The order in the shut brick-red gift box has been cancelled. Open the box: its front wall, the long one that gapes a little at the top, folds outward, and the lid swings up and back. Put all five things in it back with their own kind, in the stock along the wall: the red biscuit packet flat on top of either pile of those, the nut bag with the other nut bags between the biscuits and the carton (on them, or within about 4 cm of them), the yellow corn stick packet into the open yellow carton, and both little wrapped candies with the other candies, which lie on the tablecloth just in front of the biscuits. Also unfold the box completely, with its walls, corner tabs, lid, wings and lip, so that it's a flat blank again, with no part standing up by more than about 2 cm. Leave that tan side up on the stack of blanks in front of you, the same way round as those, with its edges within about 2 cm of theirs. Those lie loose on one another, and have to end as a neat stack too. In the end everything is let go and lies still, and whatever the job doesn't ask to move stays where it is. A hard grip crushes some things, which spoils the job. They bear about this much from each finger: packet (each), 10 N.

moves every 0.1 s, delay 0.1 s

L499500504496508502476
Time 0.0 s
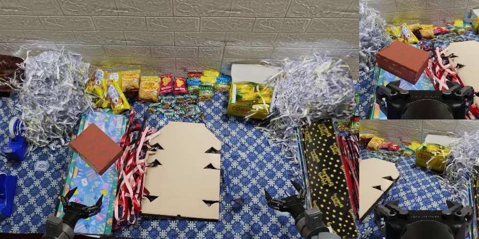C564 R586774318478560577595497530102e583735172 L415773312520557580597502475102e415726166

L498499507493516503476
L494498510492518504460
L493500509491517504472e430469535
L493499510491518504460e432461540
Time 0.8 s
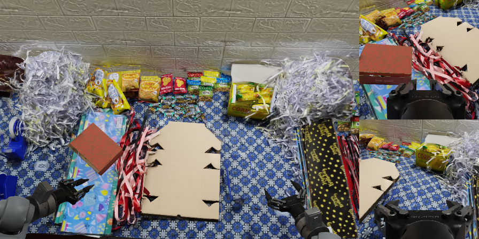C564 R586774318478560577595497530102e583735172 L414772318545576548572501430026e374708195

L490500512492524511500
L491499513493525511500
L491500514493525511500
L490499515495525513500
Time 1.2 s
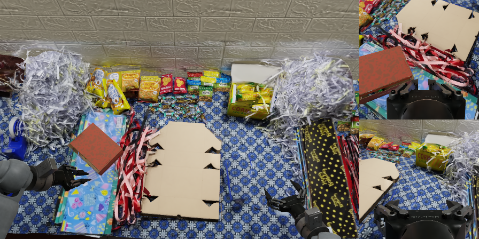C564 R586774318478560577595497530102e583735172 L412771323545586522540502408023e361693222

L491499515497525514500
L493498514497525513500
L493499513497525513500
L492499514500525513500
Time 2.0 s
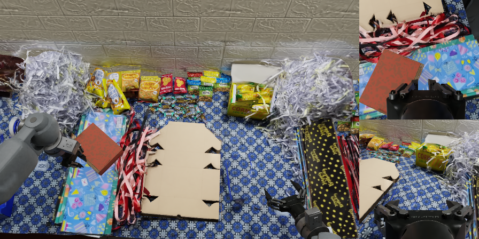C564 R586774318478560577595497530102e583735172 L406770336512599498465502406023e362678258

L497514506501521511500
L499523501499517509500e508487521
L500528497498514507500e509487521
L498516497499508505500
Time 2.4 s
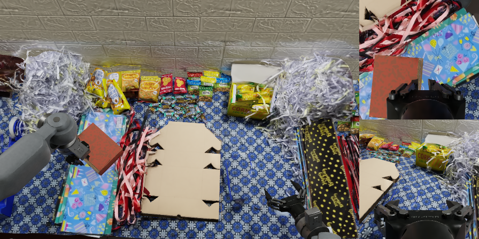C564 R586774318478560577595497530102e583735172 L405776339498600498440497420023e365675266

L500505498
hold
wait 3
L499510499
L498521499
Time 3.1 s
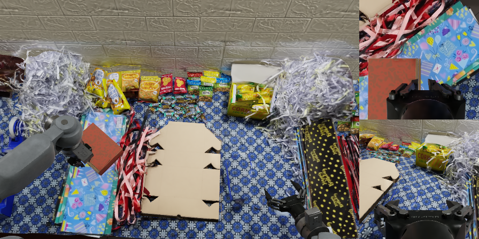C564 R586774318478560577595497530102e583735172 L404779339495600498436495423023e366673269

L496524497
L495520498
L494522499
L493527498e504501509
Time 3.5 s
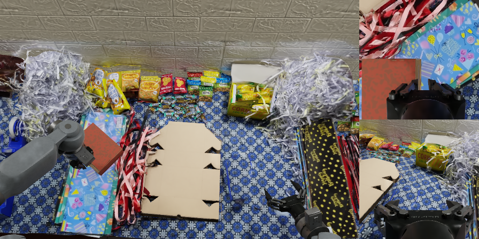C564 R586774318478560577595497530102e583735172 L403788339495600499436495423023e367674270

L496519500499499500488e504499510
L500507503499499500488
L503501506500500500481
L504502506500500500487
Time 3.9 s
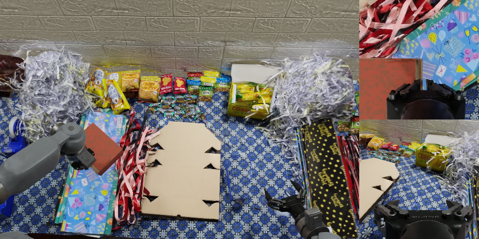C564 R586774318478560577595497530102e583735172 L403794339495600498436495423009e368674274

L503501504500500500494
hold
hold
hold
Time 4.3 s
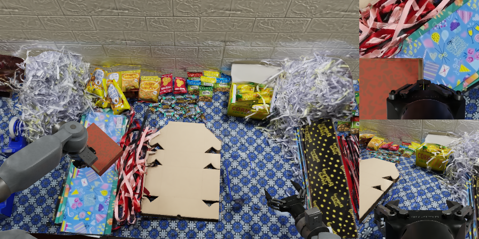C564 R586774318478560577595497530102e583735172 L404794340495600498436495423002e369674275

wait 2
L503492501498499493498
L506485502497498487498
L510484502497494488498
L518486500495492490498
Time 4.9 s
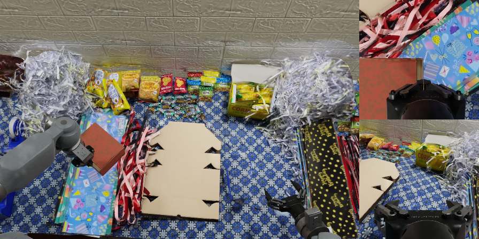C564 R586774318478560577595497530102e583735172 L407791340507600494438499422002e368674273

L525490498496491492498
L528495499497490494498
L532500494497491496498
L534502494498491497498
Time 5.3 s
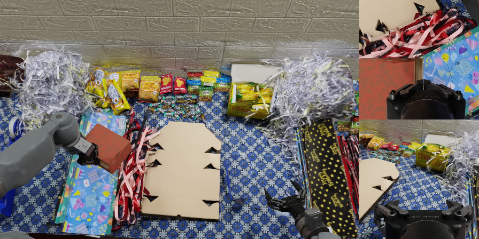C564 R586774318478560577595497530102e583735172 L417787339519598490450501413002e369674274

L521501495499495498498
L507500496
hold
hold
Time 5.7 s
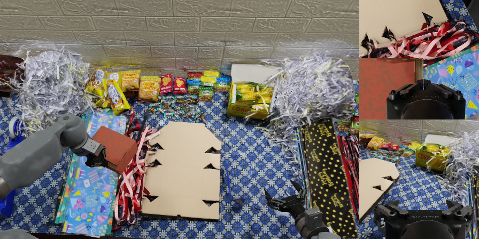C564 R586774318478560577595497530102e583735172 L423788338521597490456501410002e369675276

hold
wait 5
R473504505502494502487
R447509510504489504487
R434511512504487505479
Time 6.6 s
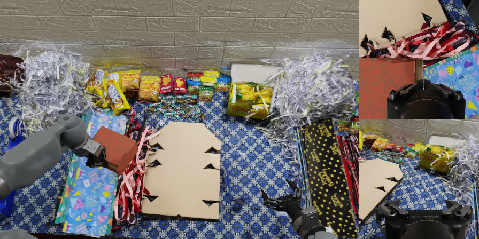C564 R579775320473558577594497535095e584735173 L424788337521597490456501410002e369675275

R434512512504486505486e519509517
R434511513504486505479e521512522
R434513511503486505485
R434511512504486505479
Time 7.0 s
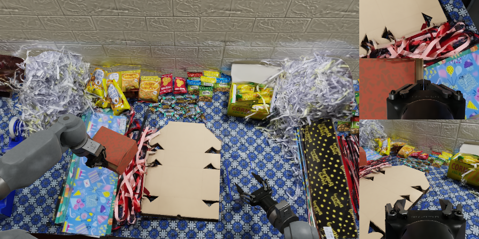C564 R553780326455551573585501552071e590741180 L424788337521597490456501410002e369675275

R435511512504486505485
R435512512504487505479
R434512512504487505485
R434512512504486505479
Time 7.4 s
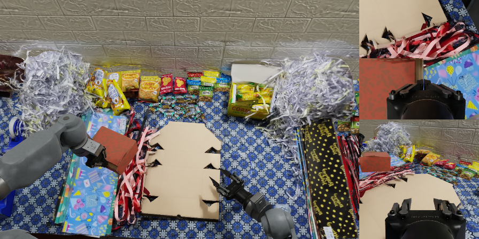C564 R527784331439543566574502567046e592751193 L424788337521597490456501410002e369675275

R435511512504486506485
R435512512504487505479
R435512512504487505486
R435512513504486505482
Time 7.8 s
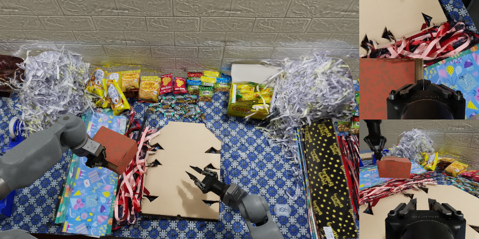C564 R500788337424534555559501581022e588762210 L424788337521597490456501410002e369675275

R436514514504486505488
R443514515503490503487
R450515515501494502494
R456514516e484507534
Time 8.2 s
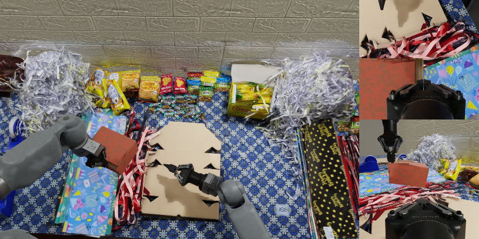C564 R476793343414527544545500589000e579769228 L424788337521597490456501410002e369675275

R461515516e488505533
R463516515
R462516515
R477510510
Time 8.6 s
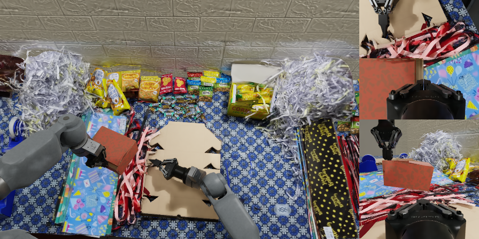C564 R461799350413526542544500590000e573772240 L424788337521597490456501410002e369675275

R492504503e502499510
Re508499505
hold
hold
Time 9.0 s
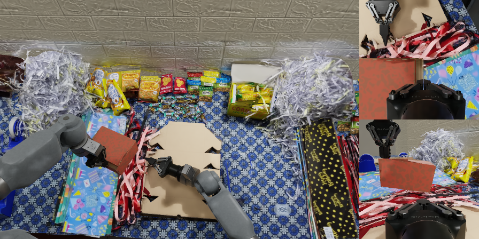C564 R457800352413526542544500590000e570772244 L424788337521597490456501410002e369675275

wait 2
R491502504
R481505509
R475505510
R475505510e495497526
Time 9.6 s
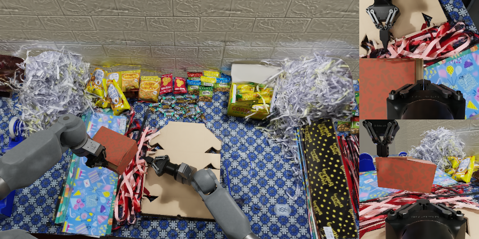C564 R453802354413527542544500590000e567772247 L424788337521597490456501410002e369675275

R475506511e499496530
R476508510
R486501505
R494493501 L501499500
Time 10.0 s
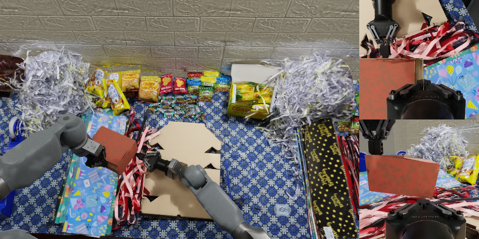C564 R444804359413527542544500590000e565771256 L423788338521597490456501410002e369675275

R498489500e514496512 L501498499
R499488500e518495515 L501497499
R500493499 L501498499
R499496499
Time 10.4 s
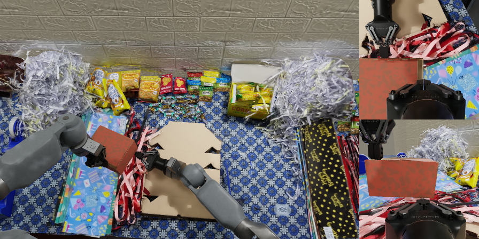C564 R443801359413527542544500590000e568770260 L424787338521597490456501410002e369674275

R499498500
hold
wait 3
R508499498 L510500497
R517499496 L519499494500498500498
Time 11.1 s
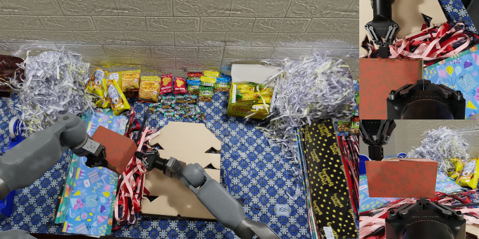C564 R443800359413526542544500590000e569770260 L424787337521597490456501410002e369674275

R527500493 L530499490500496500498
R531499493e531495493 L535499488500496500498
R536500492e535493491 L541499486500496500498
R539501491 L544501484500495500498
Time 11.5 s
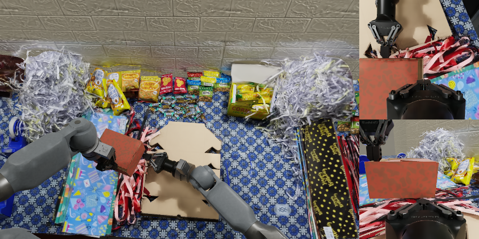C564 R454800356413526542544501590000e578768257 L436786334522597492462501407002e370674278

R542502489 L547502483500495500498
R544502490 L549503482500495500498
R546503490 L552503482500494500498
R547503490 L553503481499494499498
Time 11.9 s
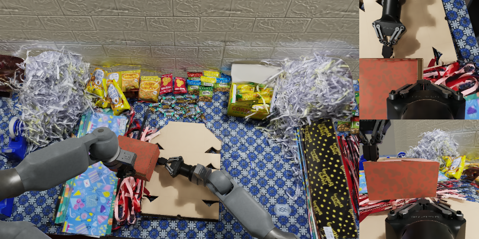C564 R471800351413526542543500590000e591765250 L455786327522597495472501404002e375674285

R547503490 L552504482499494499498
R547504491e524488477 L551505483500494500498e530491535
R545504491e522488478 L550505483500494499498e542470539
R544504492 L545504485500495499498
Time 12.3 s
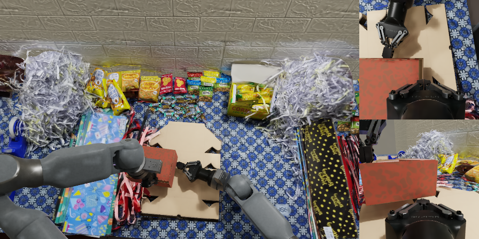C564 R489802347413526542543500590000e603760243 L477788320524597496483500401002e385673297

R541503491 L540505488500495499498
R540504492 L538505488500495499498e540485526
R535504490 L532505488500497499498e534489521
R531505489 L527505488
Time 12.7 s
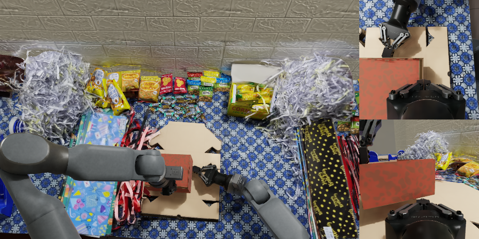C564 R505803343413526542543500590000e611754236 L495789314527596498491500400002e402665309

R525505488 L521505488
R521504490e507493486 L519504489500500499498e523494510
R512504494e501498490 L510504494e521485506
R504506499 L501505499
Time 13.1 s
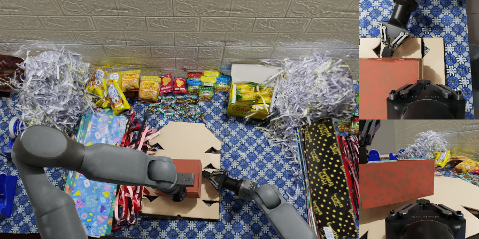C564 R514804338413526542543500590000e615750232 L503791309528596498492500400002e411664313

R501506500 L498505501
R501506500 L499505501e516485502
R508503496 L499504501e521479502
R516501492 L498502504
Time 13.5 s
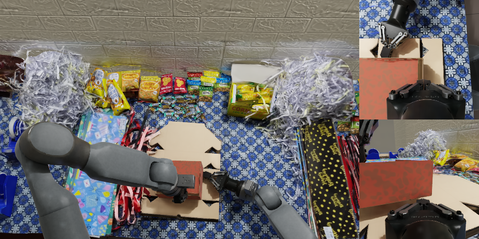C564 R515806338413526542544500590000e615750231 L504792308529596497492500400002e416660314

R522501490 L498502504
R522501491 L499501503e516483500
R526489489495506492500 L500502503501500502498e525480501
R532478486490511485500 L500504504502500504498
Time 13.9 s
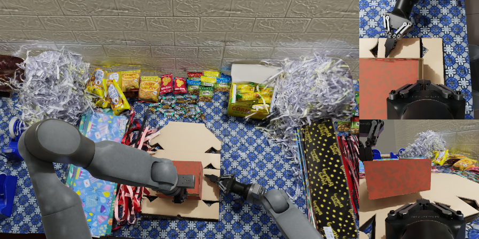C564 R523806334415529544546501589000e620745228 L504792308528596498492500400002e421654314

R522470484486510490500 L501505502501500503498
R513473487484511495500e519466485 L502504501500500503498e523492503
R511478491483512497500e511476487 L503505501500500504498e526491503
R511478493482512498500 L502504503501500504498
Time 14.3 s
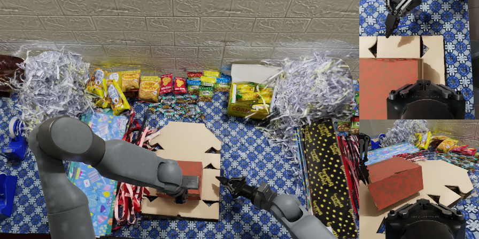C564 R533797330428550549562514577000e630729220 L504794308523597498491500400002e429652315

R511479494482512498500 L502505503501499503498
R511479495483513498500 L503505502500500502498
R511480495483513498500 L502505501500500503498
R511479496482513499500e506490505 L502505501e518496501
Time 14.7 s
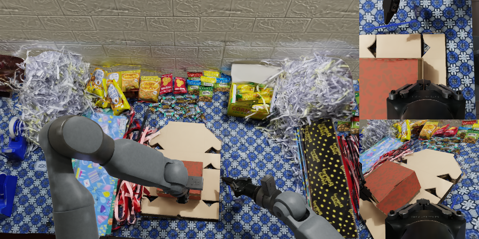C564 R538790327439565545576532557000e633723218 L504795309518598499491501400002e434652316

R511478497483513499500e516473521 L503505500500500502498e516497501
R512479497483512497500 L500504502
R513481496483512497500 L501504502
R513480498483512497500e515463531 L501504501500499501498
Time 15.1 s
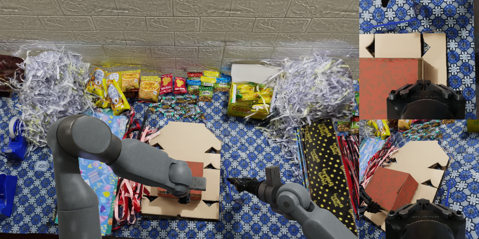C564 R543783324447577536585544529000e638715225 L505797309515599499491501400002e439652317

R508488501491506498500e509474521 L500504501
R505496503 L500502500
hold
hold
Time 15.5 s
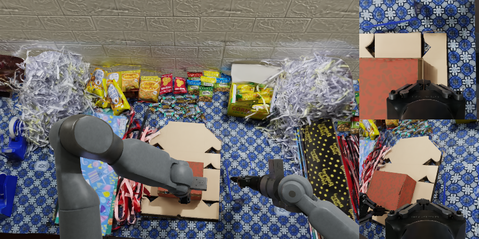C564 R545778324451582531587546517000e641706231 L505797309515599499491501400002e440652317

R501500502
hold
hold
hold
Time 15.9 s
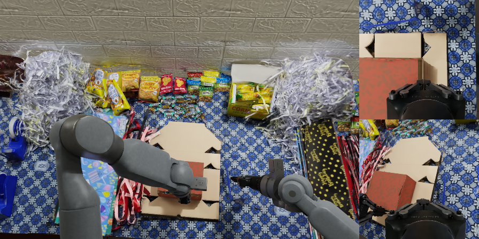C564 R545778324451582531587546517000e641706231 L505797309515599499491501400002e440652317

hold
L499496496500500500522
L499491492500500500522
R495501493e506475508 L499488484500500500532
R489502486501500500500e507466510 L499489478501500500519
R486504478501499499500 L498498473500501500513
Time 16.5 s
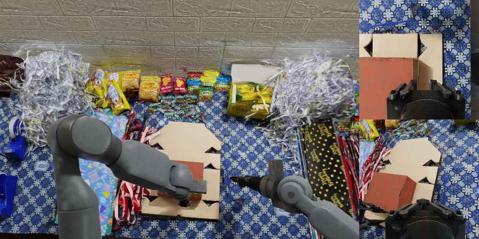C564 R544779323452581533587546516000e642702233 L505795305515599500492501400031e439650316

R485504477501499500500 L498506471499501500505
R485503478e502488503 L497515474
R485503479501499500500e501493502 L495519476
R485503479502499500500 L488521483
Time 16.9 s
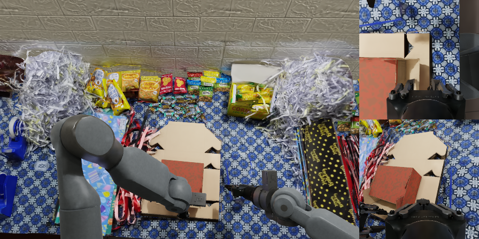C564 R539780316452581534588545518000e643697234 L504798296515599500492501400039e440653317

R484503478 L483521487
R472503484500499500500 L473514494
R460501491 L466507498e471504497
R449494497502500504500e471580503 L465504500e468500494
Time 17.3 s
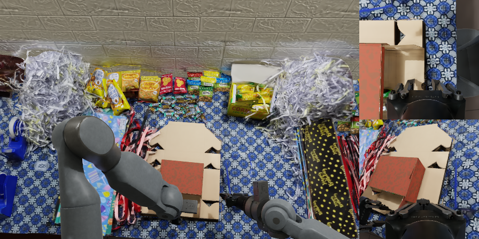C564 R532783309454582535589542519000e640709231 L496805292515599500491501400039e437658319

R452496497502500503500e472559517 L466504499
R453498495 L473503499
R453498496 L479502500
R470498497e481525515 L490501499
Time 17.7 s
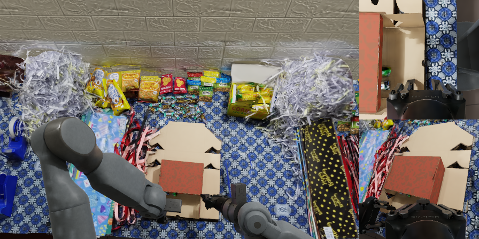C564 R514783309453580537588543519000e628736235 L483806293514599499491501400039e427657317

R488498498e498502509 L496500499
hold
hold
hold
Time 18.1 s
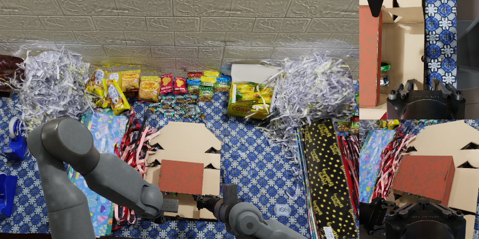C564 R508782309452580537588544519000e623743239 L482807293514599499492500400039e426657317

L500501500
L500504500
L500505500
L500506500
L501506501
L500500500
